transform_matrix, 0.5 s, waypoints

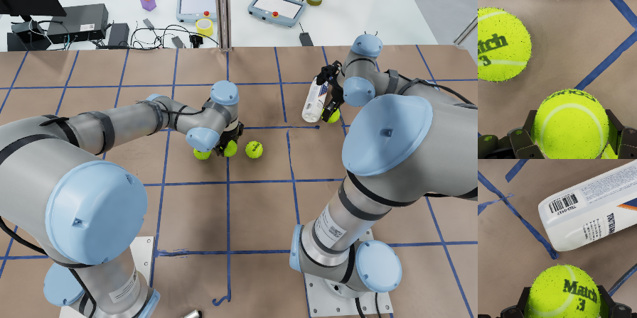R 538 -398 101, -1 0 -100, 72 -70 -1, 63. L 430 -7 51, 0 0 -100, 71 -71 -1, 64. Camera -27 -24 888, 44 -2 -90, -4 -100 1
right matrix: 0.699 0.715 -0.010 0.538 0.715 -0.699 0.001 -0.398 -0.006 -0.008 -1.000 0.101; gripper: 0.063
left matrix: 0.707 0.707 -0.004 0.430 0.707 -0.707 0.003 -0.007 -0.001 -0.005 -1.000 0.051; gripper: 0.064

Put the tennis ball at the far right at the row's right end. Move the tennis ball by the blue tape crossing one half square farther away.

right matrix: 0.699 0.715 -0.005 0.431 0.715 -0.699 0.001 -0.203 -0.003 -0.005 -1.000 0.105; gripper: 0.024
left matrix: 0.707 0.707 -0.005 0.430 0.707 -0.707 0.003 -0.007 -0.001 -0.006 -1.000 0.051; gripper: 0.024
